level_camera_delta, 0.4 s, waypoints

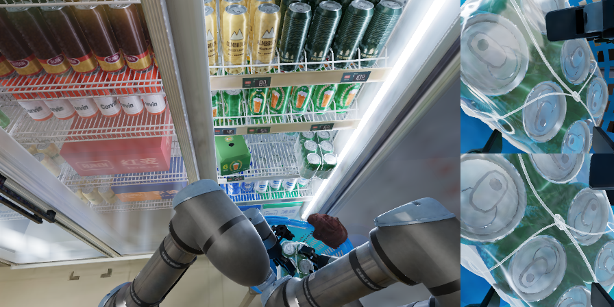R 324 1094 255, -35 86 36, -64 -50 58, 88. L 231 1086 210, 49 75 -46, 47 -66 -59, 87. Camera 890, 0 80 60, 100 0 0

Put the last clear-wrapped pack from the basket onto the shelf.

R492498498499500501499 L504500500500502500501
